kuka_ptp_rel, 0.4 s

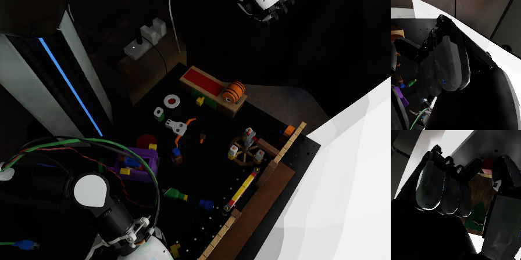R joints -23 -71 80 -72 -43 41, 551 -224 30, 25 53 -81, -87 50 6, 15, tips 38 92 68, 39 52 73, 24 75 5, 40 72 -8, 55 71 -20. L joints -34 -43 51 37 76 57, 413 306 237, -20 -3 -98, 98 -8 -20, 0, tips 19 -84 76, 18 -58 77, 14 -73 18, 31 -74 7, 48 -74 -3. Camera 628 -214 665, -28 38 -88, 80 59 0

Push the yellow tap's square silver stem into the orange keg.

R: PTP_REL {A1 4.81, A2 2.33, A3 -5.00, A4 0.84, A5 -3.34, A6 -6.34}
R: GRIP(0.0)
